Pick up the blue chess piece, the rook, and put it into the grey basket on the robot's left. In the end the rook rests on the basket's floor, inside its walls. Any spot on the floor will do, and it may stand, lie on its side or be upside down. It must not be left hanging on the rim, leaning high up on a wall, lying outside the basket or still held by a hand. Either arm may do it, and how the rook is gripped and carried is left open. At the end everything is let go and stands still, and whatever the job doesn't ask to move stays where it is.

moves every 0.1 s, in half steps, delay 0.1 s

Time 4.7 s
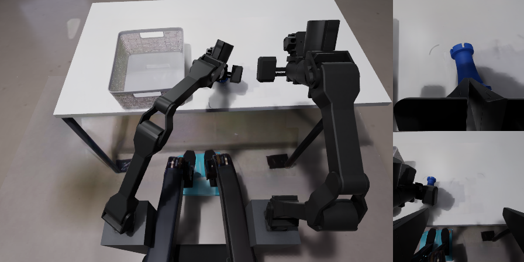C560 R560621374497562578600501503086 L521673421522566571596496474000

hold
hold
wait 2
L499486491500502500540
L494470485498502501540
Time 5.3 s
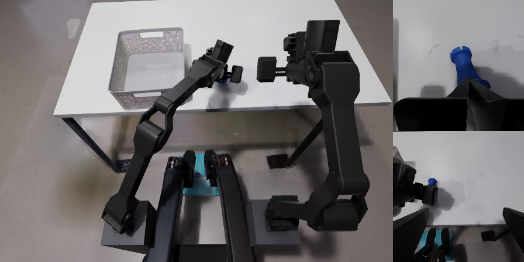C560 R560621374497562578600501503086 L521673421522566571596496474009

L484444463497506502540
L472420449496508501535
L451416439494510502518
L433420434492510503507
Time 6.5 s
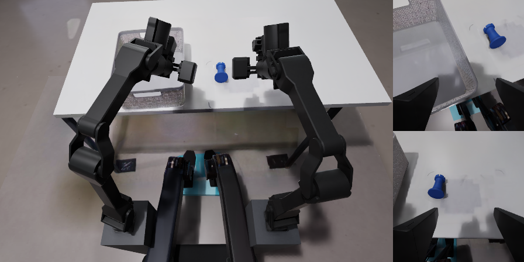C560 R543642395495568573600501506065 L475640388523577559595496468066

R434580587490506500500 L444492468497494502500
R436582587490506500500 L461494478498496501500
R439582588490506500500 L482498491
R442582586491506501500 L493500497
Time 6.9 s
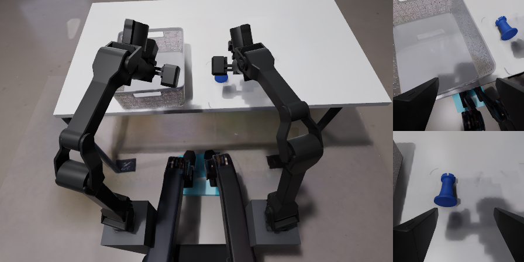C560 R530659413499573568600500501065 L466639383520578559596497472066

R456568574496504501500
R467560562
R479540544
R487526531
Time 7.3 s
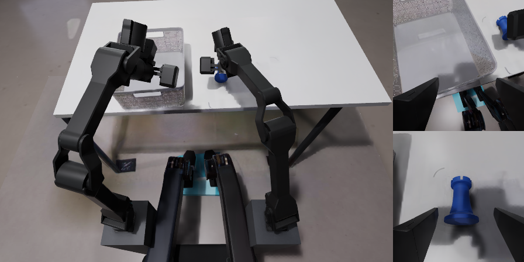C560 R523672425500575566600500499065 L466639383520578559596497471066

R496512515
R497506507
hold
hold
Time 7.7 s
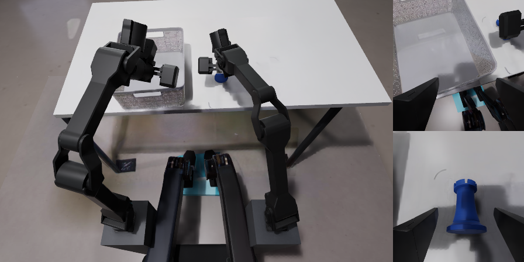C560 R522673427500575566600500499065 L466639383520578559596497471066

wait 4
R501514509498500501500
R502530520496502501500
R506544530494502499500
R504548534494500499500
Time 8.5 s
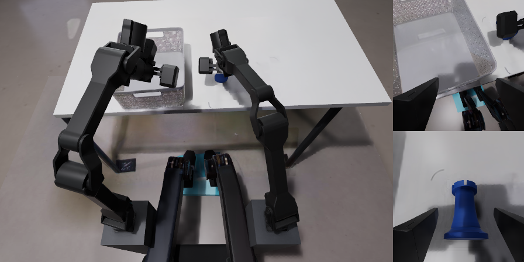C560 R523678431501577564600500498065 L466639383520578559596497471066

R502542528
R501528523
R500520514500500500490
R501514509500500500490
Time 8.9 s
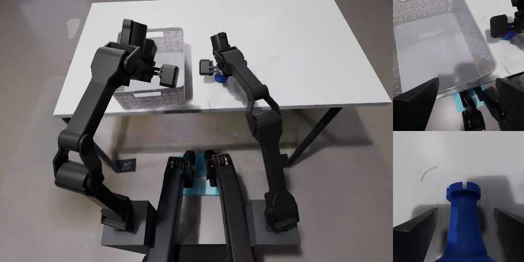C560 R524685435501578563600500498058 L466639383520578559596497471066

R498504504501500502460
R499502503500500500460
R500500500500500500460
R500502500500500500462
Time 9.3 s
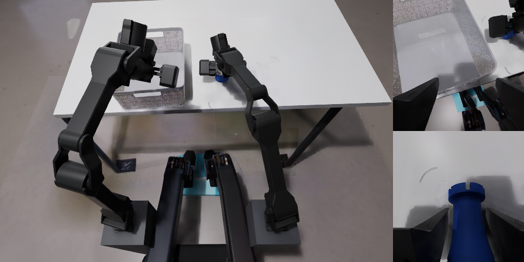C560 R524686436501578563600500498039 L466639383520578559596497471066

R502500499500500500462
R500500500500500500462
R499484488
R497466478
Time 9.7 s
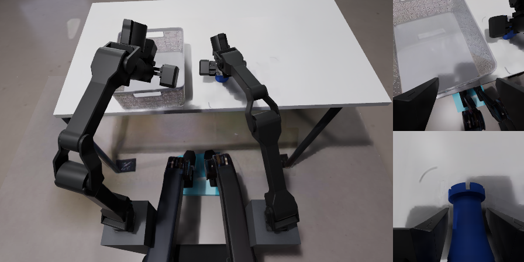C560 R524686435501578563600500498039 L466639383520578559596497471066

R497468463498504501490
R498478455498508501490
R498492470500506500490
R500498490
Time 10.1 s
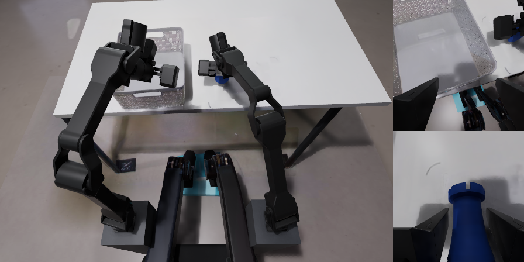C560 R523681428503578562600501495039 L466639383520578559596497471066

hold
hold
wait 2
R499498481
R496498462
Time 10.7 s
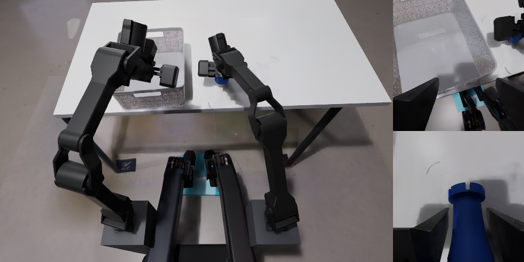C560 R523680427503578563600500495039 L466639383520578559596497471066

R493504434498510501490
R491510416498516501490
R491520424498514501490
R495524440500508500490
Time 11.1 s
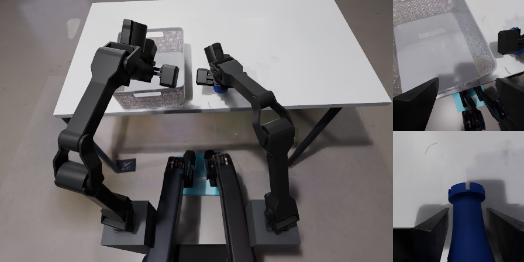C560 R521681413508578562599501487039 L466639383520578559596497471066

R496526462
R497528475
R498522489
R501516497
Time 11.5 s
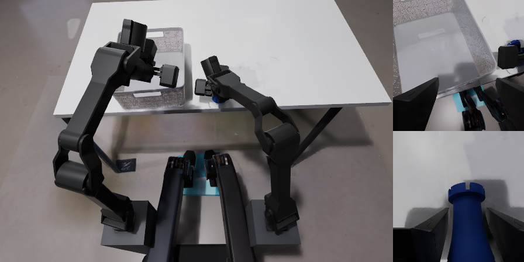C560 R521686407508578562599500486039 L466639383520578559596497471066

R500508500
R502506499
R499506498
R501506497
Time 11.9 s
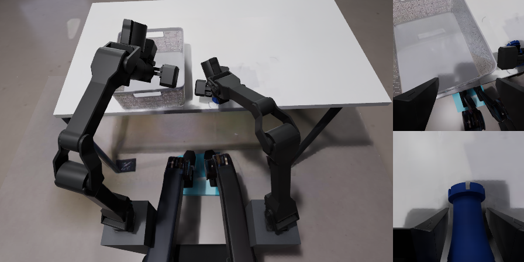C560 R521686408508577563599501486039 L466639383520578559596497471066

R501506497
R502506499
R499504498
R499504498
R502504499
R502504499
R501506497
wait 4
R500502500498498501528
R500502500498498501528
R502500499500498500527
R499498498500500500507
R500480493502498499500
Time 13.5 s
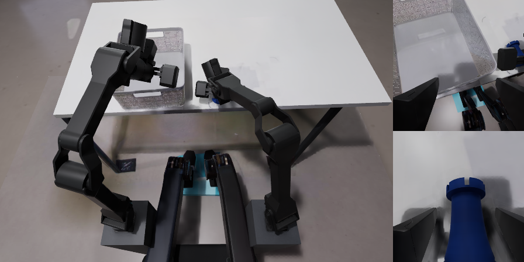C560 R521688407508578562599501487067 L466639383520578559596497471066

R501462487503496501500
R516432470504492499500
R530406455507490500500
R547392448512488499500
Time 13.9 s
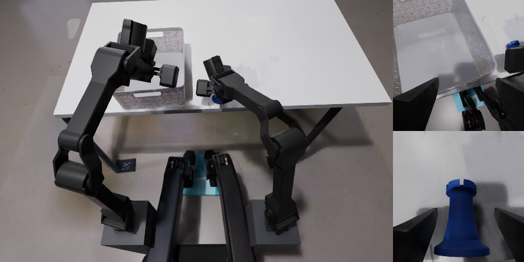C560 R524676401506577564600500491066 L466639383520578559596497471066

R559392448512488499500
R567392446513486498500
R570392447513486498500
R569392448514488500500 L520502501
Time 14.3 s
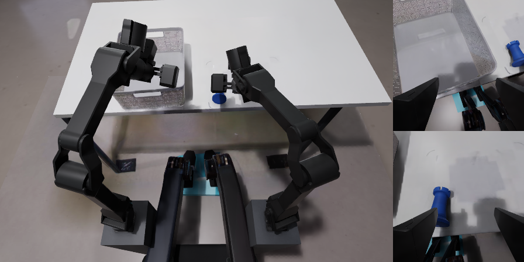C560 R537654391500571571600500500066 L466639383520578559596497471066

R571394448513490501500 L538504503500504500500
R570392447513492501520 L576510508497506499500
R570392447512496499520 L604514511496506501500
R563408454510500500510 L624524514494500502500
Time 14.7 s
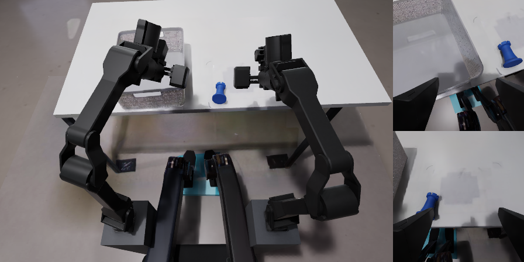C560 R551634381496565576600501505089 L480641384523579557594496467066

R555418460510502500500 L626532518493494500500
R538444474 L620552522493486500500
R524458481504502499500 L614566524493484500500
R510478490 L592586531493482500500
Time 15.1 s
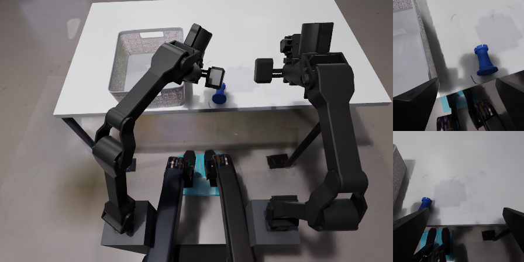C560 R560622375497563578600501503087 L505651388518582554597496474066

R505490497 L578594536493482500500
R502494499 L559588537496486501500
R500496500 L547576533497492499500
R499496498 L530550526
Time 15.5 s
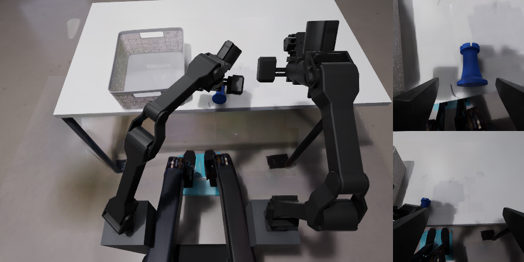C560 R560621374498562578600501502087 L518669394513584552598495483066

L518532519
L511514509
L503502505
hold
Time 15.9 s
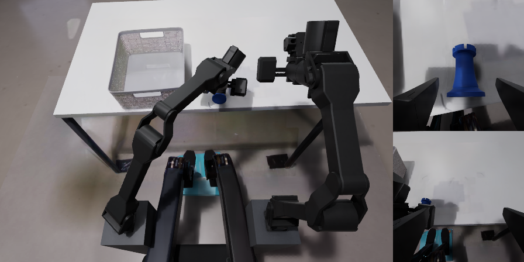C560 R560621374498562578600501503087 L520673396513585552599495484066

hold
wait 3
L501516512
L505532521
L505546533503498501500
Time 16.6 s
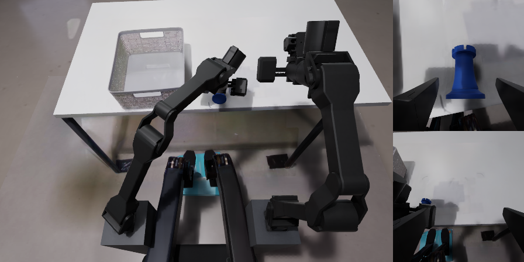C560 R560621374498562578600501503087 L521676398512584552599495485066

L511552536
L509544530
L503532525
L503520515502498499490
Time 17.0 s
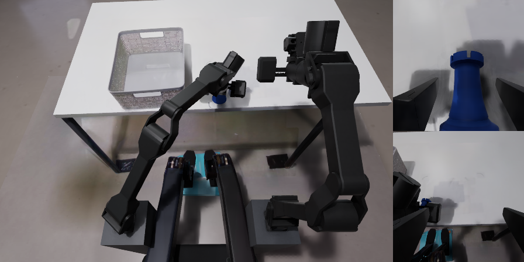C560 R560621374498562578600501503087 L522685404512584553599496485066

L502512511502498499490
L502508503500500500460
L501502502500500500460
L503500501500500500460
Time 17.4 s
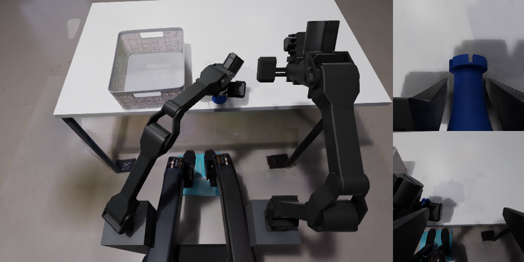C560 R560621374498562578600501503087 L522687406511584554599496486032

L501500502500500500468
L502502499500500500474
L501502497500500500475
L502502499500500500475
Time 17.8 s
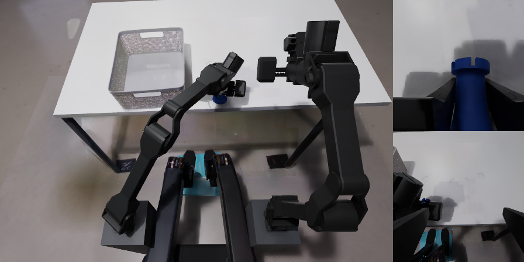C560 R560621374498562578600501503087 L522686406512583554599495486026

L497484492
L493462486498502501490
L489450481500504500490
L490442478502506499490
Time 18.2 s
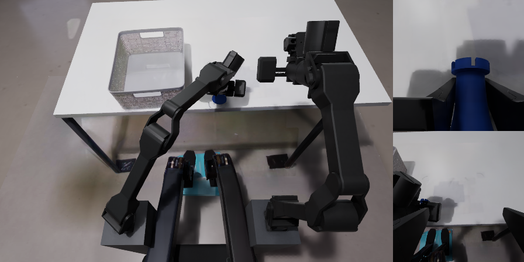C560 R560621374498562578600501503087 L521681403512584553599496485026

L493466486
L498486494
hold
hold
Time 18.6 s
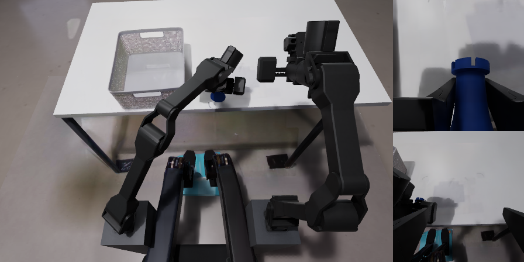C560 R560621374498562578600501503087 L520677402512584553598496483026

L503496501
hold
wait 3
L493484490
L488466482500502500490
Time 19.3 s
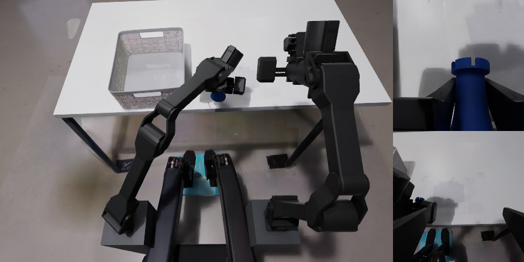C560 R560621374498562578600501503087 L520676401513584553598496483026

L471434469502508499490
L458412461502510499490
L436402464503508501490
L424400470506508501490
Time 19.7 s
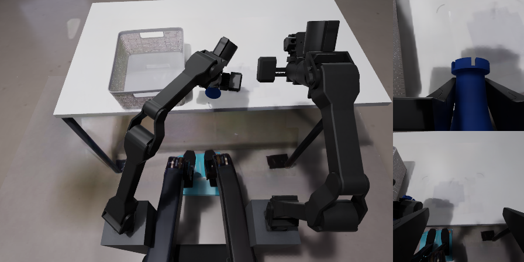C560 R560621374498562578600501503087 L512660394516583553597495478026

L404410491507502500490
L395424507
L385454533503494501490
L383478552503492501490
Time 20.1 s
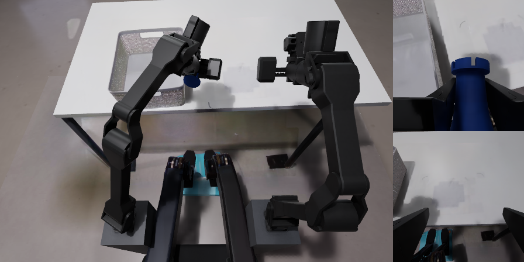C560 R560621374498562578600501503087 L491644396516581556597496478026

L387514568499492503490
L396532574498494501490
L410560577494496502490
L420572577
